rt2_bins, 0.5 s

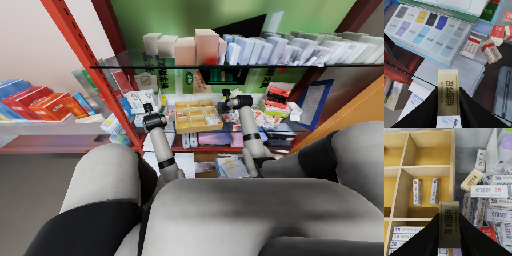R 650 -126 97, 71 18 -68, 16 -98 -10, 21. L 523 289 81, 66 31 -68, 42 -91 -1, 23. Base. Camera 63 60 532, 69 0 -72, 0 -100 0

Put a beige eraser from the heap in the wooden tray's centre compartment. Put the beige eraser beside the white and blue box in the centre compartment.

0 137 173 122 130 134 141 214 128 128 128 128 128 128 255 128 128 128
